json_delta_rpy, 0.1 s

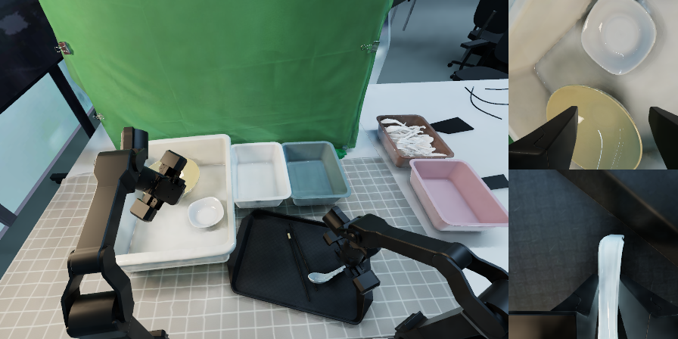R 220 -215 27, 5 -9 -99, -94 -33 -2, 10. L 385 289 240, 44 -19 -88, -71 52 -47, 45. Camera -75 71 794, 69 -3 -72, -6 -100 -1

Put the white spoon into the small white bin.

{"right": {"position": {"x": 4.7, "y": 1.9, "z": 18.7}, "rotation": {"roll": 0.4, "pitch": -1.1, "yaw": 0.0}, "grip": 0.00}}
